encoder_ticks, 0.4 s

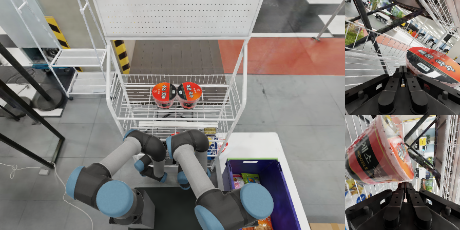R joints -159 25 82 -270 -115 -80, 468 -38 529, 96 -8 -26, 25 -7 96, 1. L joints -201 37 61 -269 -111 -29, 507 104 471, 73 -66 -15, -51 -68 53, 1. Camera -112 37 1817, 54 2 -84, 1 -100 -1
241,2337,2975,-1024,738,1141,1,-239,2469,2745,-1012,786,1723,1

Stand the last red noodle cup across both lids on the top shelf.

308,2309,2992,-989,690,1138,0,-197,2485,2759,-1043,750,1690,1
